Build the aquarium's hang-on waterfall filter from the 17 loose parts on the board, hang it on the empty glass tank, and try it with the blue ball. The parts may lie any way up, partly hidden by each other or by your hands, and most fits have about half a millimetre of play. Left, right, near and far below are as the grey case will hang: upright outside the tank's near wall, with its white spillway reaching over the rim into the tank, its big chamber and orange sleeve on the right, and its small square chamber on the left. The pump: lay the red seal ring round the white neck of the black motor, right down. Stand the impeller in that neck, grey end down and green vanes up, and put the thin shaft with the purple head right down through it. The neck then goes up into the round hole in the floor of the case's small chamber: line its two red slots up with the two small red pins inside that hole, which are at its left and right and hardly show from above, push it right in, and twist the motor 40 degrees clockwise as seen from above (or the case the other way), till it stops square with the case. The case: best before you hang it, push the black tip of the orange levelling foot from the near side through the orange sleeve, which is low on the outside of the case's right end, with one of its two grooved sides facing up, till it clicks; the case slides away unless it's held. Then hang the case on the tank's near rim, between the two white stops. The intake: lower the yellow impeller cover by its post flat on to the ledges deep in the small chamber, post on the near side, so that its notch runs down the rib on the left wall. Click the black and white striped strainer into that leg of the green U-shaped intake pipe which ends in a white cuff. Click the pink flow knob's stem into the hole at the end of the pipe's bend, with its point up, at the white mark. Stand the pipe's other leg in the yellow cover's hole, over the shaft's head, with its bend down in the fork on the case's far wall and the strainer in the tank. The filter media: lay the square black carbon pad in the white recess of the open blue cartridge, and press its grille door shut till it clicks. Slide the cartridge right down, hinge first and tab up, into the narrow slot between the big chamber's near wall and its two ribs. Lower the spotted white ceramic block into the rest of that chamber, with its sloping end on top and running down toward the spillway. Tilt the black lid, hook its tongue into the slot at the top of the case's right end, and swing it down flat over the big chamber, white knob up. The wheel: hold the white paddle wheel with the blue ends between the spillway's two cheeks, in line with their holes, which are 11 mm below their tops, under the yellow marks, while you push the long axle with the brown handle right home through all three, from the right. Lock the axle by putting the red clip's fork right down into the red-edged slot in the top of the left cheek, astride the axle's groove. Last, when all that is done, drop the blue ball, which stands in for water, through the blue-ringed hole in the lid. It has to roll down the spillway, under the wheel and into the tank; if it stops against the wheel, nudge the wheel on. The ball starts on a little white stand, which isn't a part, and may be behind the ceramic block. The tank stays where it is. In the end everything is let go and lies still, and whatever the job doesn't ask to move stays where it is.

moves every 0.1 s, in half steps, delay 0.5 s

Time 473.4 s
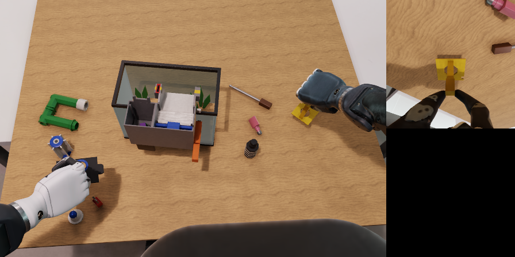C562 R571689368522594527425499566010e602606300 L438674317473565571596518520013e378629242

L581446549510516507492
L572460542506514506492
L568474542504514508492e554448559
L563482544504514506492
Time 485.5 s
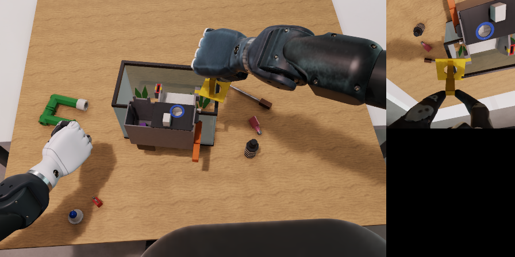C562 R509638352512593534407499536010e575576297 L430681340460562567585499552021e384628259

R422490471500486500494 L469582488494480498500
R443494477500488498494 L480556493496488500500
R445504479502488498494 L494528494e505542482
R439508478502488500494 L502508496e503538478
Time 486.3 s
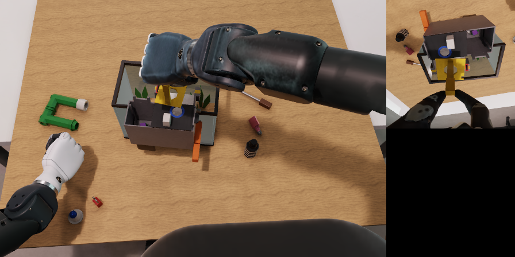C562 R486634345508593536402499522010e560576298 L419699341447563557574500568021e386645256

R486526497 Le503526486
R484524497500496500494 L502508496
R484522495 L500508494
R488520495 L500504498
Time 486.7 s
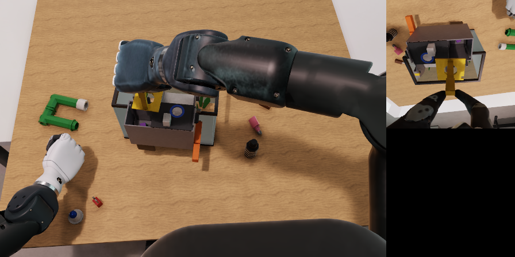C562 R476634342504592538401498515010e554578299 L419700341447564556573500568021e386649254

R490518497
R490516497500498500494 Le503516490
R490516497 Le505518490
R490514497 L500506496
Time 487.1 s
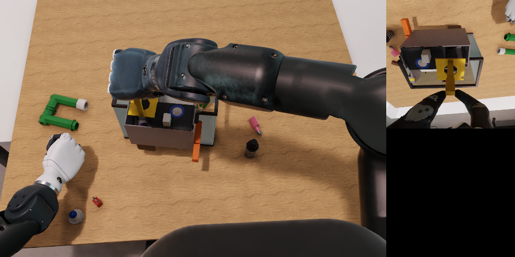C562 R474638341504592538401499513010e552580300 L419700341448564556573500568021e386651252

R494510498 L500508496
R496504500 L500504498
hold
hold
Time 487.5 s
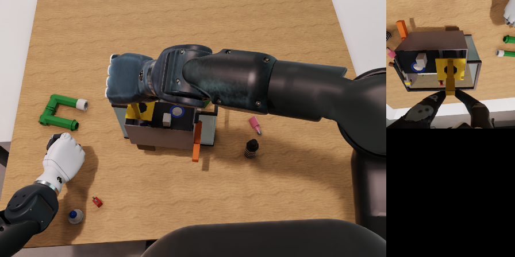C562 R472640341504592538401499512010e550581301 L419699341448564557573500568021e386652252

hold
hold
hold
hold
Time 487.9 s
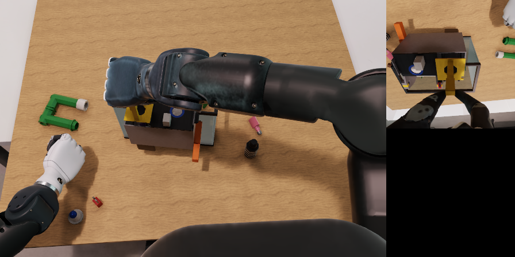C562 R471642340504592538401499512010e549582301 L419700341448564556573500568021e387654251

hold
R500506500498498500494
R500512500
R500514500
R500514502
R500514504
R502510504
R500506502
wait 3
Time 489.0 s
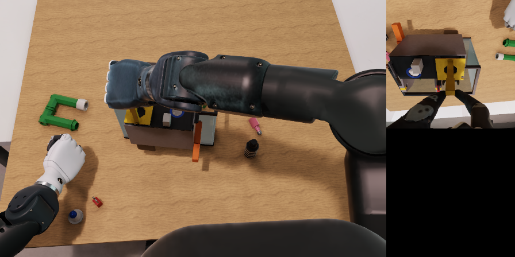C562 R471644341503593538401499511010e549584302 L419700341447564556573500568021e387654251

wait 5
R502498502
R502500502502502500494
R502502502
R500504502
R502506502
R502510502
R502510502
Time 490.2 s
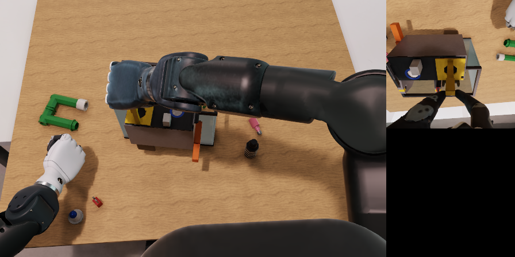C562 R471645341504593538401499511010e549585302 L419700341447564556573500568021e387654251

R502510502
R502512502
R500500500
hold
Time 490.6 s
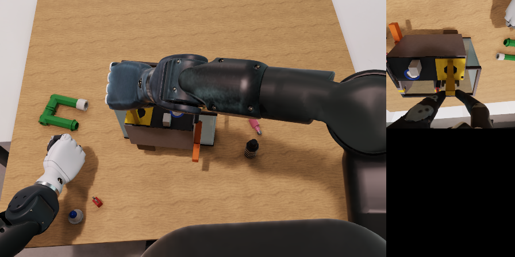C562 R471646341503592538401499511010e549585302 L419700341447564556573500568021e387654251

hold
hold
R504500498
R506498498498500500494
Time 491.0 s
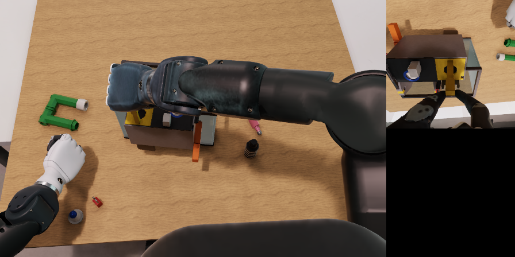C562 R471646341503592538401499511010e549585303 L419700341447564556573500568021e387654251

R506496502
R504498500
R504498500
R504498502
R504496502
R504498500
hold
R504498502
R504498502
R504498502
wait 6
R500506500
R498512500
R498514500
R498518500
R500520500
R500520500
R500520500
R500520500
R500518500
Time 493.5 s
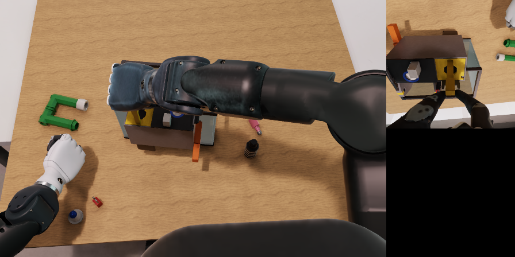C562 R471647341502593537401498512010e549586303 L419700341447564556573500568021e387654251

R500518500
R498520500
R500520500
R500520500
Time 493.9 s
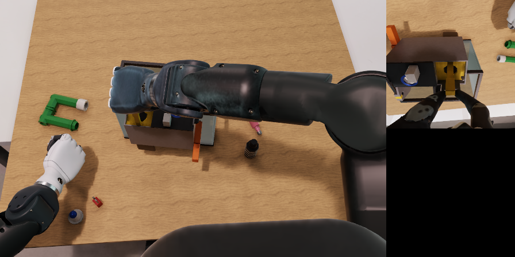C562 R471650341502593537401498512010e549587304 L419700341447564556573500568021e387654251

R500520500
R500518500
R500518500
R500520500
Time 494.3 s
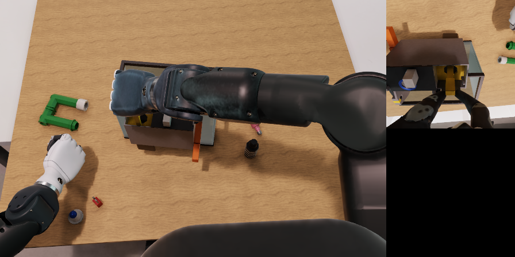C562 R471653342503593537401498512010e549589304 L419700341447564556573500568021e387654251

R500518500
R500518500
R500520500
R500518500
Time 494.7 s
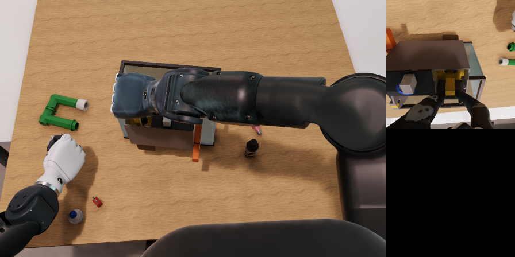C562 R471655342502593537401498512010e549590305 L419700341447564556573500568021e387654251

R500518500
R500520500
R500518500
R500512500
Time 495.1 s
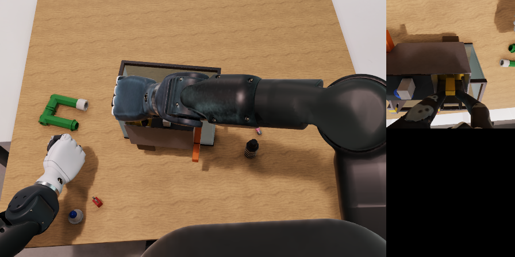C562 R471657342503593537401498512010e549591305 L419700341447564556573500568021e387654251

R500508500
R500506500
R500506500
hold
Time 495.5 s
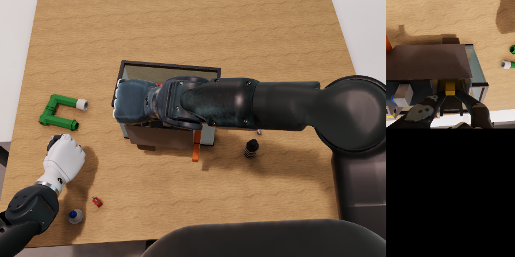C562 R471660342503593537401498512010e548593306 L419700341447564556573500568021e387654251

hold
hold
hold
R500500500500500500525
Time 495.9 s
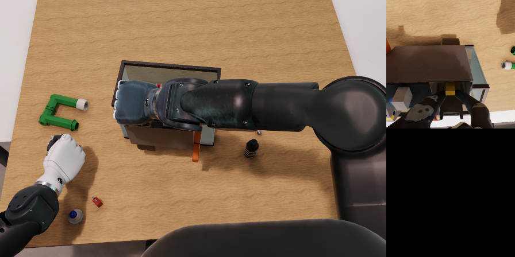C562 R471661342503593537401498512010e548594306 L419700341447564556573500568021e387654251

R500500500500500500525
R500500500500500500515
R496496498502500500505
R496496498
R496498498
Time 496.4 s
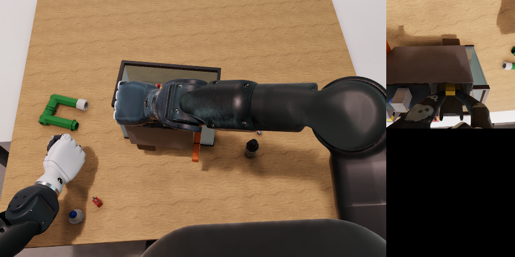C562 R471661342503593538401499512012e548594306 L419700341447564556573500568021e387654251

R496498498
R498498498
R498498498
R498496500
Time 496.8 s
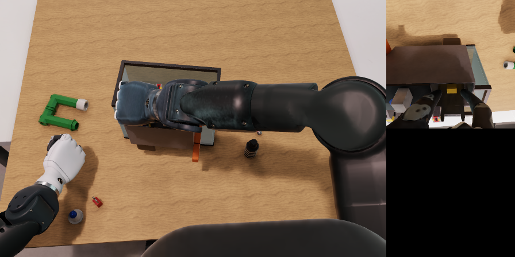C562 R472662342504592538401499512025e548594306 L419700341447564556573500568021e387654251

R498496498
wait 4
R500458502498500502500
R504418502498502504500
R527424520499512512500
R556454537499522516500
R562486536495522512500
R564498536491524513500
R564500538491528517500
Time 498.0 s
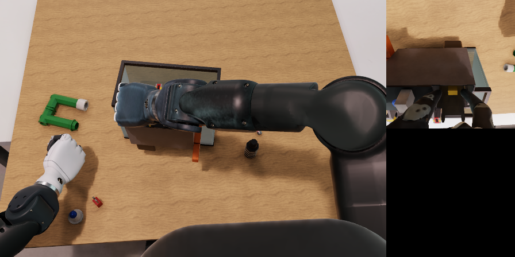C562 R472659341504593536401500512025e549593306 L419700341447564556573500568021e387654251

R554502531493522514500e556522509
R554504535493522516500e556526507
R560508540491526517500
R552510533493522512500
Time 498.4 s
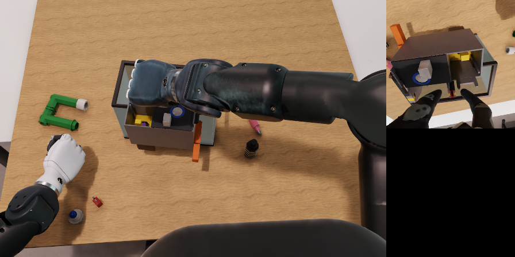C562 R481650346500594534404491526025e559589305 L419700341447564556573500568021e387654251

R550508535493522514500
R552506541493526520500
R544508535493520514500
R550514537491522513500
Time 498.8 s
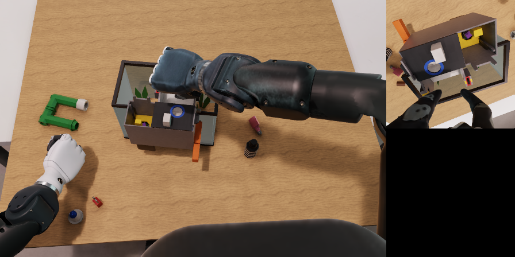C562 R491651353496595530411483541025e568592306 L419700341447564556573500568021e387654251

R553512543491528517500
R561518552491534519500
R565522554491534521500
R544518533493522514500
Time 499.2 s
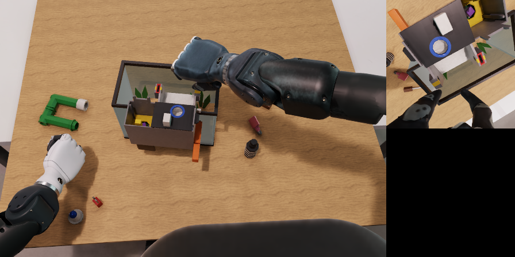C562 R498652358491596527418478553025e575596307 L419700341447564556573500568021e387654251

R544522533493522512500e514510499
R548522541491526517500e512514499
R534510534497518512500
R538516534495520512500
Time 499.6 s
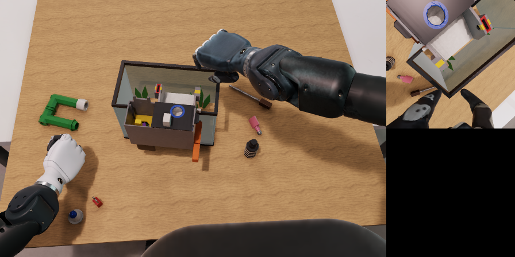C562 R507654366485596524432472568025e581600307 L419700341447564556573500568021e387654251

R544526539491528517500
R536524528495520512500
R540532527493520512500e504510500
R546534535491528517500e502514502
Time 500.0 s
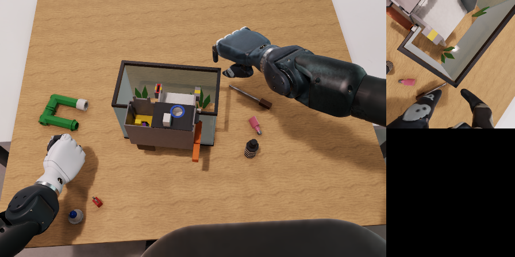C562 R515658373479595522447470580025e584604307 L419700341447564556573500568021e387654251

R552534541493532518500
R548540535493532520500
R552558527491532519500
R555564523489532519500e504536502
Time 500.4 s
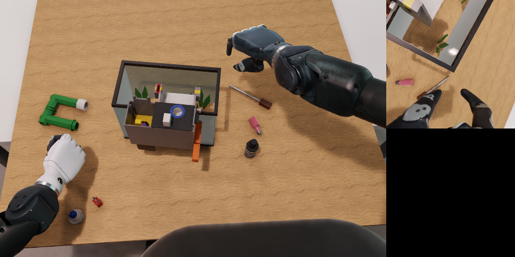C562 R522662379473594521462470588025e586609307 L419700341447564556573500568021e387654251

R553568517487532519500e502532502
R547560515491530515500
R536562504491530519500
R540572496491532519500
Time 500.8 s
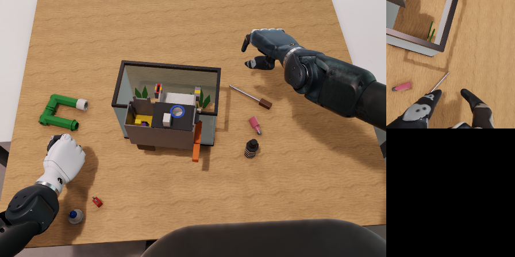C562 R532668387464591523489471595025e587614308 L419700341447564556573500568021e387654251

R543582487489530517500e508542496
R539584478487530517500e508536494
R519548487493516510500
R513542483495516510500
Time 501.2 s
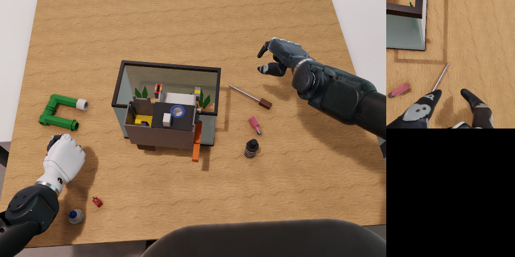C562 R540678390458587525511478597025e589620308 L419700341447564556573500568021e387654251

R513544481495520514500
R518552475493518514500e504518496
R520550473491516509500e502508498
R509526483498510506500
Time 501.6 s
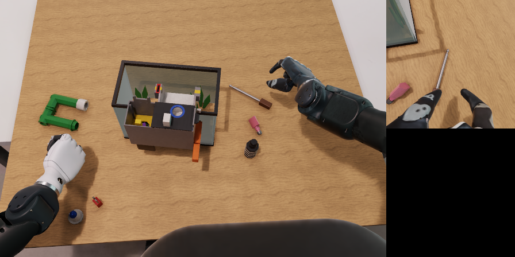C562 R549692388454584528534487593025e591628307 L419700341447564556573500568021e387654251

R501514490500508508500
R503516490500508508500
R509518489498508504500e494492504
R509516489498508504500e490484507
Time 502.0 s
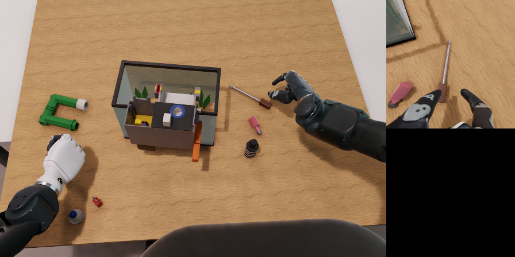C562 R551700384451582531546494588025e592632306 L419700341447564556573500568021e387654251

R500502498502504502500
R490494501504504506500
R496504496500504506500
R498504498e492492506
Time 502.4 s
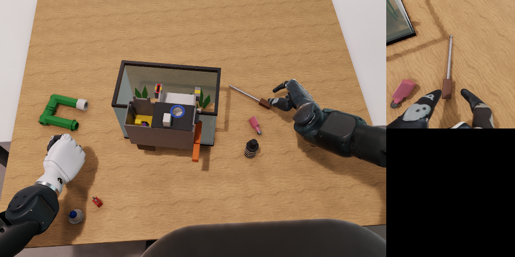C562 R553705380449580532553499585025e592634306 L419700341447564556573500568021e387654251

Re490490505
R496494504
R490488507
R496494504
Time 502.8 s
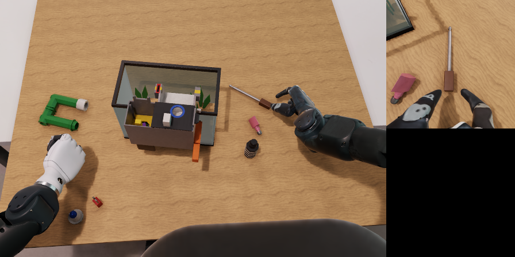C562 R553706379449579534555500584026e592633306 L419700341447564556573500568021e387654251

R496496502
R496496502
R498496504
R498496504
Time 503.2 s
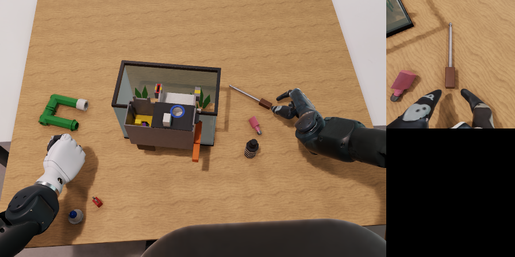C562 R554708378449579533556501583026e591632306 L419700341447564556573500568020e387654251

R496496504
R496496502
R496496502
R498496502
R498496504
R498496504
R498496504
R496496502
R496496502
R498496504
R498496504
R498496502
R496496502
R498496504
R498496504
R498496502
R496496502
R498496504
R498496504
R498496504
R498496502
R490506505504502500500 L494510506
R483516509 L491520509
R479522509 L489524509
R484522503 L496518506
R488518501e476506507 L496516504
R488516501e478504507 L496514506e506518494
R486510505 L496514506e506520494
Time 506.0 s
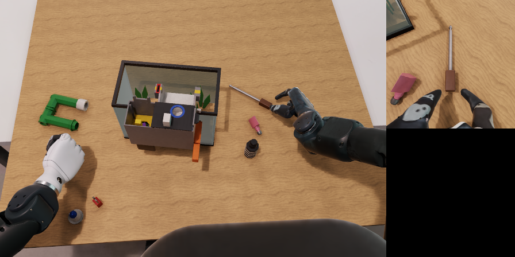C562 R553707379449579535556499583026e590632307 L418701341447564556573500569020e387654251

R486508507 L496516504
R490514503 L496516504
R494510502 L496508504
R494508498 L500504502
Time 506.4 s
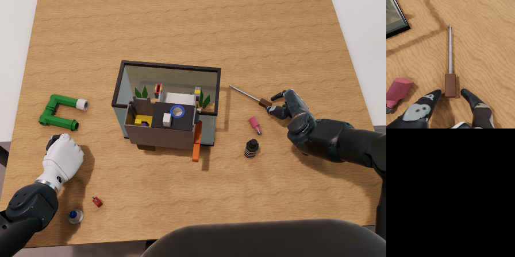C562 R551712380450579535556500583026e586635308 L417705343447564556573501569020e388656251

R496504500
R498502500
hold
hold
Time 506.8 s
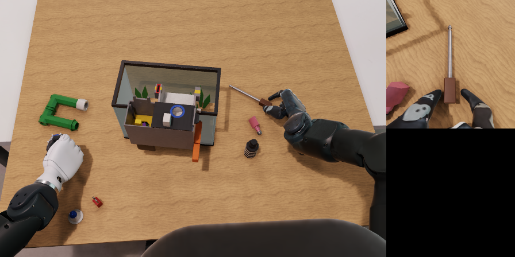C562 R549713381449579535556499583026e584636308 L416707344447564555573500569020e389658251

R500500500502500500472 L500500500500500498482
R500500500502500500472 L500500500500500498482
R500502500500500500489
R502500502500500500489
R502500500500500500489
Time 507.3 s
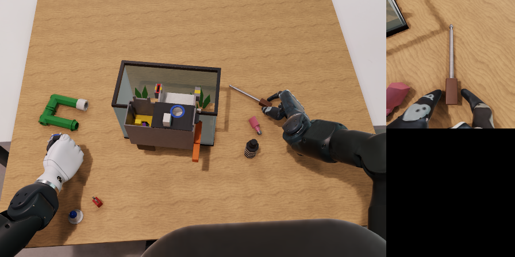C562 R549713381449579535556499583026e583637308 L416707344447564556573500569020e389659251

R502458498 L498456500
R504416500502502500490 L498414502
R507424510 L494424508
R511450519506502500490 L493458512506500502500
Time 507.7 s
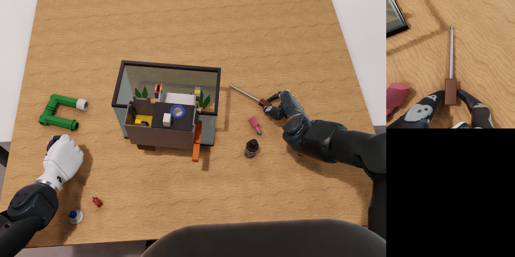C562 R549713381449578535556499583015e584635308 L416708344447564556573500569002e388657251

R509484509 L498492502
R508498500
R506500500
R506500500
R504500500
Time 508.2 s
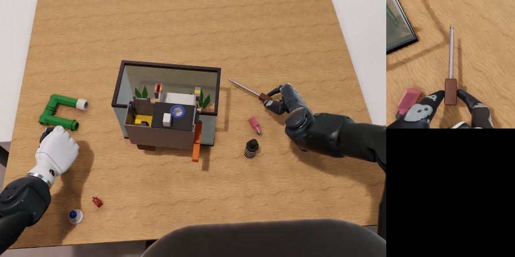C562 R548704381448578536556499583015e586630308 L416697344448564556573499568002e386653251

R504500500
R506500500
R504500500
R504500500
R504500500
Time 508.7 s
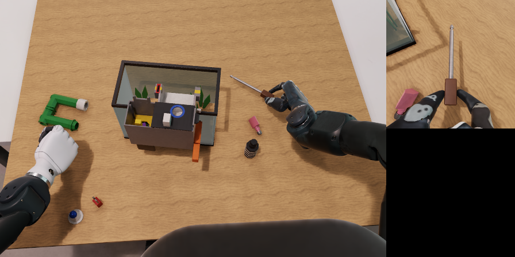C562 R548703382448577536556499583015e586629308 L416697344448564556573499568002e386653251

R504502498
R504500500
R504500500
R504500500
R504500500
R504500500
R504500500
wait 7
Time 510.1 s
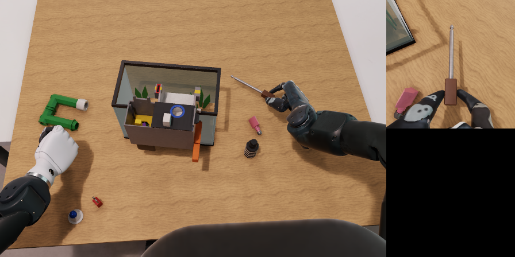C562 R549703381449578536556499583015e587628308 L416697344448564556573499569002e386652251

hold
R523480489512492495490 L502468502493494488500
R543460479527484490490 L504438504488490473500
R560444476533484490490 L501406518492488471500
R561438480533486492490 L497402520494486472500
R549436481533484492490 L501410518492486471500
R541440478533484492490 L501414518490486471500
R529442478533482492490 L505418518490488471500
R523446477533482492490 L509420519492488471500
R513450477533482492490e546504469 L513426517492486469500
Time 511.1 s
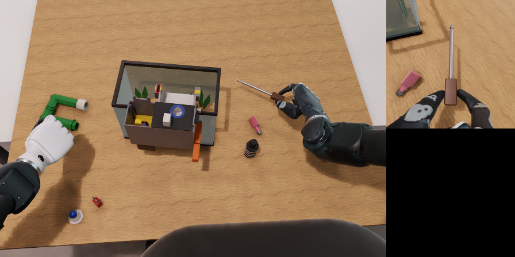C562 R555697377449575543545481587015e595625305 L418688343458579544567494574002e385647253

R508454474531482490490e546512467 L517430515490486469500
R506468470529484490490 L521436515490486469500
R502478468529484490490 L527438518490488469500
R476470464522486493490 L527446516490490469500
